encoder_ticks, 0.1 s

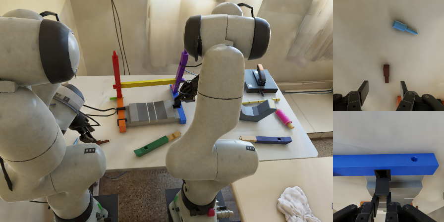R joints -4 26 -16 -121 53 112 31, 506 -219 80, -4 69 -72, -100 -6 0, 17. L joints 12 -8 -10 -167 -59 151 -47, 319 183 70, 9 -37 -93, 97 24 0, 58. Camera -317 -1 922, 66 -13 -74, -12 -99 7
2008,2349,1861,669,2652,3325,2396,17,2183,1956,1936,143,1381,3772,1512,58

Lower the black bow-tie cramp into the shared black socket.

2004,2375,1860,687,2660,3311,2383,0,2183,1956,1936,143,1381,3772,1512,58
